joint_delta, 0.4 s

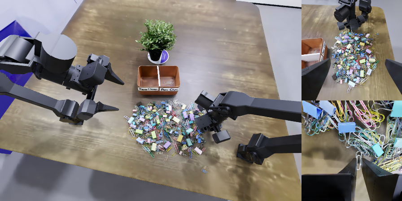R joints -14 82 39 -49 0 -56, 93 -231 12, -1 -3 -100, 88 47 -3, 5. L joints -1 52 67 -55 -1 1, 30 138 292, 10 -77 -64, -99 -11 -2, 86. Camera -152 -6 675, 43 10 -90, 20 -98 -1

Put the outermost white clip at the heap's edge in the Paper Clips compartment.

R489477613366498500495
